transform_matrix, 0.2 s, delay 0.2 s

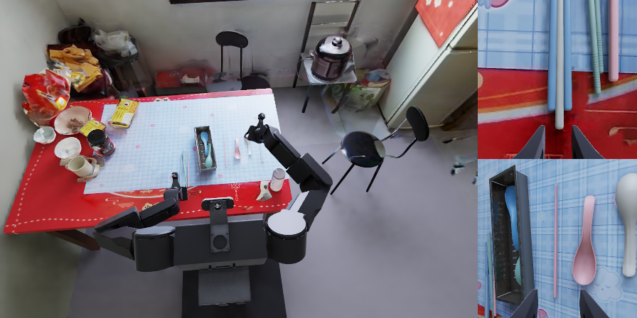R 572 -145 175, 42 52 -74, 0 -82 -57, 29. L 357 223 23, 43 1 -91, 2 -100 0, 18. Camera -181 -47 1259, 50 -3 -87, -8 -100 -1
right matrix: 0.907 -0.002 0.421 0.572 -0.243 -0.821 0.518 -0.145 0.345 -0.572 -0.745 0.175; gripper: 0.029
left matrix: 0.905 0.024 0.425 0.357 0.020 -1.000 0.014 0.223 0.425 -0.004 -0.905 0.023; gripper: 0.018

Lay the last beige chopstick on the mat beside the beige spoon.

right matrix: 0.906 -0.002 0.423 0.572 -0.243 -0.822 0.515 -0.148 0.346 -0.569 -0.746 0.175; gripper: 0.028
left matrix: 0.906 0.021 0.423 0.358 0.022 -1.000 0.002 0.220 0.423 0.007 -0.906 0.022; gripper: 0.019
